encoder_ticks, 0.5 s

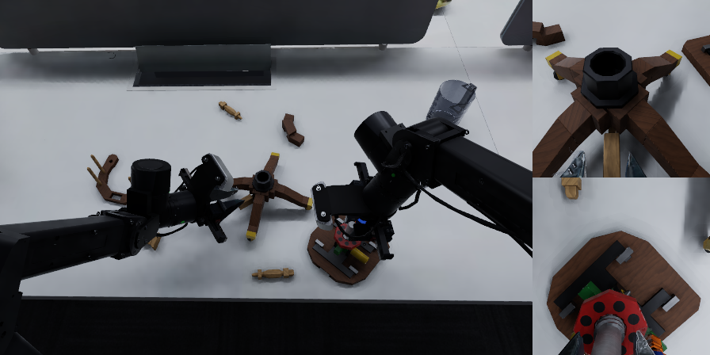R joints 25 96 75 -61 -14 -70, 287 -134 97, -3 27 -96, 100 6 -1, 32. L joints -18 100 44 21 36 25, 373 79 67, 44 -76 -48, -87 -50 -1, 24. Camera 4 4 707, 54 2 -84, -1 -100 -3
2330,3140,2897,1351,1885,1256,32,1840,3183,2543,2290,2460,2337,24

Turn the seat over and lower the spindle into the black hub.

2330,3142,2893,1357,1885,1257,0,1840,3183,2543,2290,2460,2337,25
